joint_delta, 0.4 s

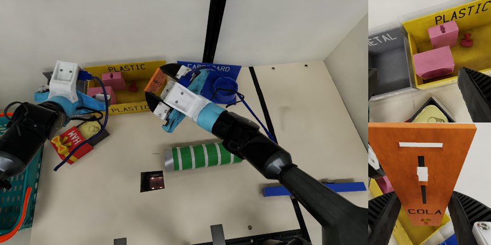R joints 23 90 -58 -52 -22 18, 433 -22 254, 74 63 -22, 66 -61 44, 56. L joints -16 99 -75 20 30 -13, 484 196 161, 69 -2 -72, -21 -96 -18, 91. Camera 114 -36 706, 41 -7 -91, -13 -99 2

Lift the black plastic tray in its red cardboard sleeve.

R511618295534793678460 L544474509383563799501
